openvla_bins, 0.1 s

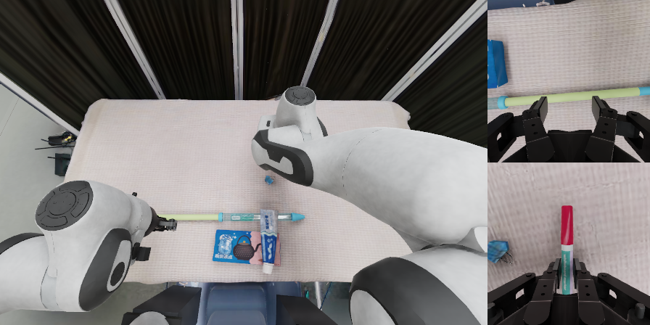R 131 -36 776, 0 37 93, 22 -91 36, 15. L -237 177 574, 0 37 93, -100 -6 2, 55. Camera 749, 0 -37 -93

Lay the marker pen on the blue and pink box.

128 128 127 128 128 128 0 128 128 128 128 128 128 165
